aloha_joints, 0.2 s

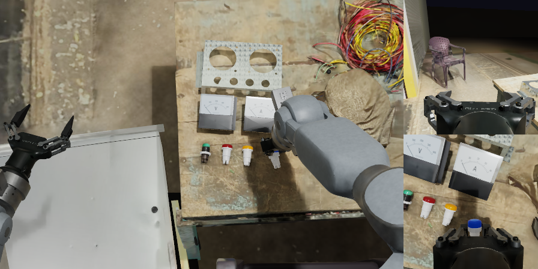R joints 30 54 -111 74 119 -41 5, 545 -299 47, 10 4 -99, 34 -94 -1, 26. L joints 85 -77 -34 -117 -12 26 6, 539 210 210, 95 -17 -26, -18 -98 1, 102. Camera 142 -161 1227, 34 3 -94, 10 -100 0
[1.479, -1.351, -0.585, -2.043, -0.211, 0.459, 0.100, 1.00, 0.515, 0.950, -1.930, 1.286, 2.084, -0.721, 0.086, 0.26]

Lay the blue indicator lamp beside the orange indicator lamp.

[1.479, -1.351, -0.585, -2.043, -0.211, 0.459, 0.100, 1.00, 0.460, 0.982, -1.874, 1.243, 2.415, -0.679, 0.360, 0.00]
